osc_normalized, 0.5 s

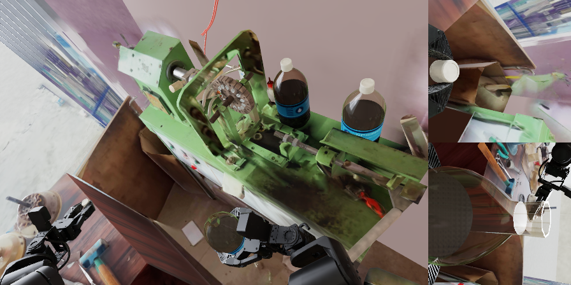R 287 173 182, -21 87 -45, 97 24 0, 86. L 165 723 116, 73 45 -52, 53 -85 0, 29. Camera 210 -136 961, 34 49 -80, 49 -82 -30

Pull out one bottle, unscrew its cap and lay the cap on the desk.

[0.000, 0.000, -0.002, 0.000, 0.000, 0.001, 0.04, -0.219, 0.397, -0.417, -0.010, 0.017, 0.357, 1.00]
